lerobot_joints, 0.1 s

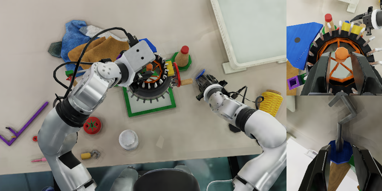R joints -94 -61 120 2 -98 -13 17, 378 -170 28, 69 9 -72, -59 65 -48, 27. L joints -99 49 -46 11 -63 74 -33, 352 18 225, 35 -63 -69, -88 -48 -1, 26. Camera 90 39 927, 26 -1 -96, -4 -100 0
{"right_j1.pos": -94.5, "right_j2.pos": -61.1, "right_j3.pos": 119.7, "right_j4.pos": 1.7, "right_j5.pos": -97.6, "right_j6.pos": -13.2, "right_j7.pos": 16.7, "right_grip.pos": 33, "left_j1.pos": -99.3, "left_j2.pos": 49.1, "left_j3.pos": -46.2, "left_j4.pos": 10.7, "left_j5.pos": -63.5, "left_j6.pos": 73.8, "left_j7.pos": -32.7, "left_grip.pos": 32}

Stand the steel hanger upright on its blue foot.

{"right_j1.pos": -93.9, "right_j2.pos": -58.7, "right_j3.pos": 120.6, "right_j4.pos": 5.6, "right_j5.pos": -96.8, "right_j6.pos": -11.3, "right_j7.pos": 15.7, "right_grip.pos": 33, "left_j1.pos": -99.3, "left_j2.pos": 49.1, "left_j3.pos": -46.2, "left_j4.pos": 10.7, "left_j5.pos": -63.5, "left_j6.pos": 73.8, "left_j7.pos": -32.7, "left_grip.pos": 33}
